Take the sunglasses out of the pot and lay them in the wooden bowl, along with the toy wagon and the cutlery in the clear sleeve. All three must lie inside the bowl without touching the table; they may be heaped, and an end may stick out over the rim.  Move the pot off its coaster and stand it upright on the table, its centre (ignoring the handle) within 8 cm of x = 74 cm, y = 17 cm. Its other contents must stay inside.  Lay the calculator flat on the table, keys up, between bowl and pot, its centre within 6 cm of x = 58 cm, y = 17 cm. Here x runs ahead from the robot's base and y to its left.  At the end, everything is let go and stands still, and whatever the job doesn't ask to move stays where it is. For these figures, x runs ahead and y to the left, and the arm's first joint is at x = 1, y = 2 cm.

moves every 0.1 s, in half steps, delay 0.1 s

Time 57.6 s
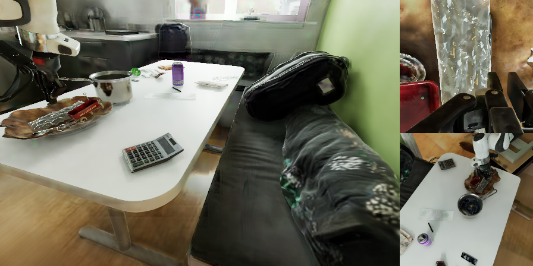C530 R380561399472595514415469543013e386411317

R508518461492500485540
R508520463492500485535
R508524467494502487526
R507526473496502489516
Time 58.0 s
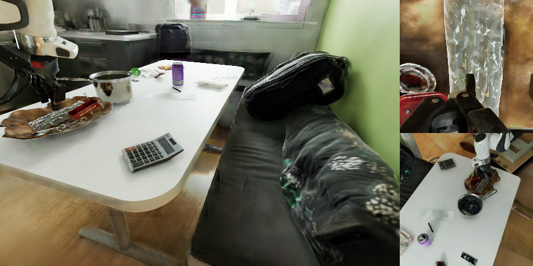C530 R380564395476596511413473542056e385411318

R505530481497502491507
R503532484497502493500
R500532488
R500526490
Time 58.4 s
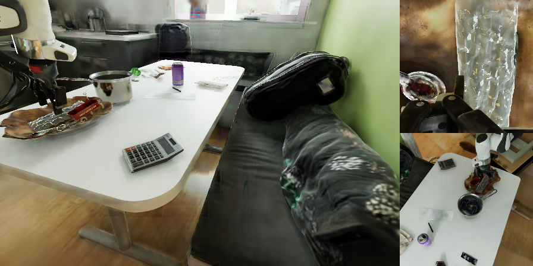C530 R381566394479597511412476542067e385411320

R499524492
R499524494
R499526494
R499524496
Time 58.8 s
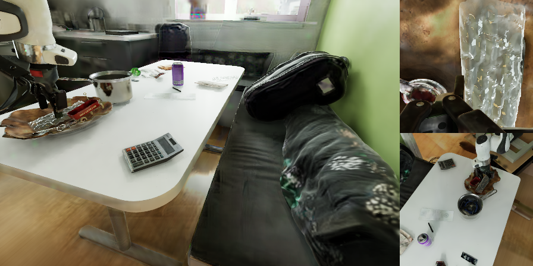C530 R381569393479597510412477542067e387413321

R499520496
R500514498
R500510498
R502508500
